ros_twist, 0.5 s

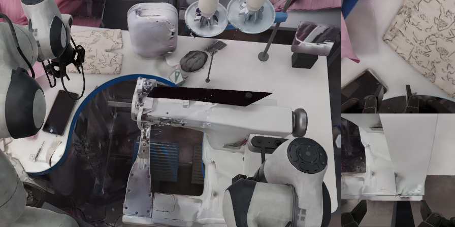R 337 -168 235, 0 0 -100, 33 -94 0, 87. L 487 521 75, -7 -10 -99, 90 -45 -2, 40. Camera 91 -32 1200, 33 15 -93, 42 -91 0

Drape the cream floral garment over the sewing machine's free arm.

right_twist: {linear: {x: 0.000, y: 0.000, z: 0.000}, angular: {x: 0.00, y: 0.00, z: 0.00}}
right_gripper: {position: 0.088}
left_twist: {linear: {x: 0.045, y: -0.005, z: 0.000}, angular: {x: 0.10, y: -0.14, z: 0.68}}
left_gripper: {position: 0.040}
